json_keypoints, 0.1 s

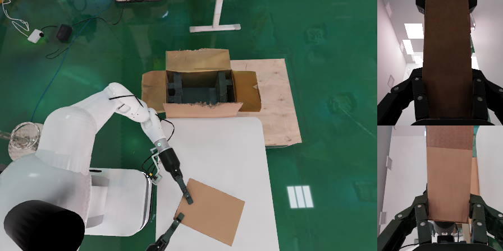R 294 -26 214, 57 82 -1, -1 0 -100, 46. L 327 30 213, 50 -86 0, 0 -1 -100, 47. Camera 320 61 1122, -1 31 -95, 100 4 0
{"right": {"points": [226.0, -124.8, 214.3, 294.2, -25.9, 246.4, 293.7, -26.0, 180.8]}, "left": {"points": [266.9, 133.7, 212.5, 327.3, 29.9, 179.5, 327.6, 30.2, 246.0]}}

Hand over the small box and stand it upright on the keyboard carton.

{"right": {"points": [226.0, -124.8, 214.3, 294.1, -26.0, 228.9, 293.9, -26.0, 198.4]}, "left": {"points": [267.0, 133.7, 212.5, 327.4, 30.0, 201.5, 327.5, 30.1, 223.9]}}
